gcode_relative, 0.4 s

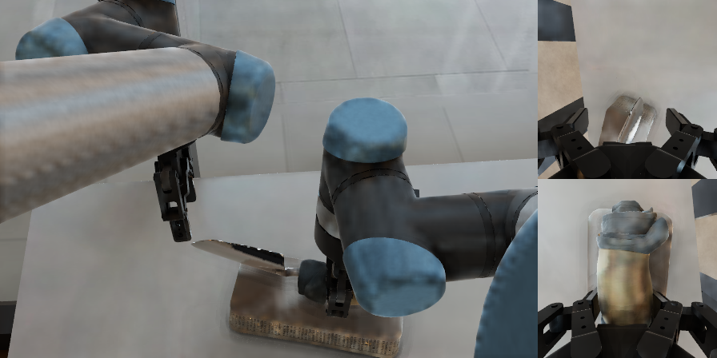R 412 -93 91, 0 0 -100, -98 18 0, 47. L 480 102 164, -36 -10 -93, 93 1 -36, 85. Camera 52 16 746, 64 -3 -77, -5 -100 0

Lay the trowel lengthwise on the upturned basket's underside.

T1 G91 G1 X0.3 Y0.4 Z-0.1 A0.0 B0.0 C0.0 S6.8
T2 G91 G1 X0.0 Y0.0 Z0.0 A0.0 B0.0 C0.0 S84.9
